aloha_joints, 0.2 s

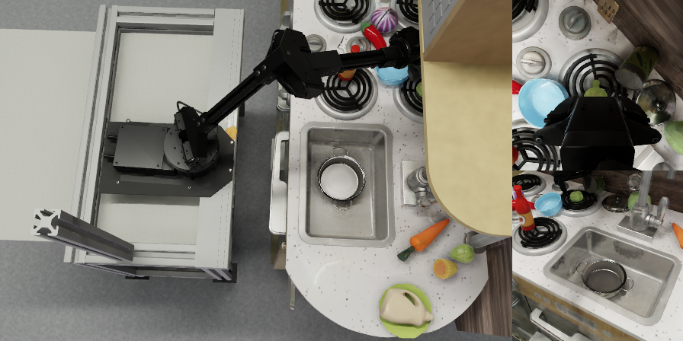R joints 21 41 -24 1 57 -25, 452 177 136, 26 10 -96, 72 -69 12, 49. Camera 142 -277 1019, -2 27 -96, 100 8 0
[0.361, 0.712, -0.421, 0.019, 0.996, -0.443, 0.99]

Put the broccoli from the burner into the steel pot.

[0.365, 0.842, -0.601, 0.015, 1.157, -0.440, 0.99]
